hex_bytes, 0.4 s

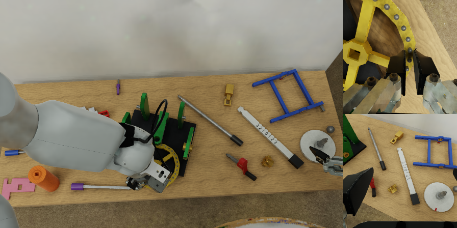R 356 708 256, -33 65 69, 90 -1 44, 98. L -80 963 214, 1 100 -2, -52 -1 -85, 13. Camera 1214, 0 91 41, 100 0 0

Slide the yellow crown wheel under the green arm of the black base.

8008008008008008000006F6672804800800800FFF
